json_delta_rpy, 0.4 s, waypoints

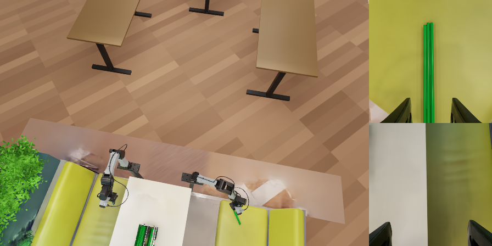R 356 -289 569, 57 0 -82, 0 -100 0, 68. L 175 764 121, 47 28 -83, 53 -85 1, 37. Camera 407 311 2421, -41 -8 -91, -19 98 0

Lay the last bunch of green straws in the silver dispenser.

{"right": {"position": {"x": -0.2, "y": 0.2, "z": 0.3}, "rotation": {"roll": -0.3, "pitch": -0.2, "yaw": 0.1}}, "left": {"position": {"x": 24.9, "y": 20.7, "z": -78.8}, "rotation": {"roll": 8.0, "pitch": -11.9, "yaw": -0.7}, "grip": 0.34}}
